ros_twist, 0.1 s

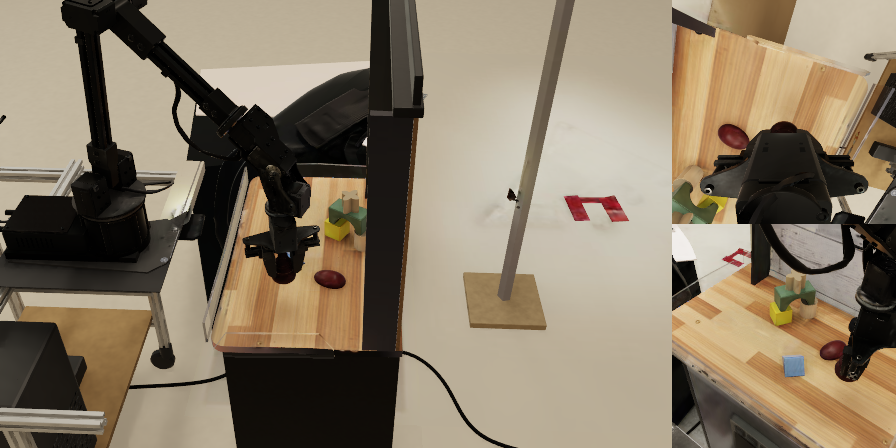R 255 -90 75, 0 0 -100, -96 -29 0, 27. Camera 354 -801 712, -3 78 -62, 100 4 0

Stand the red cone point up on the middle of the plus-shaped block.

twist: {linear: {x: 0.064, y: 0.115, z: 0.069}, angular: {x: 0.05, y: 0.07, z: 0.17}}
gripper: {position: 0.014}
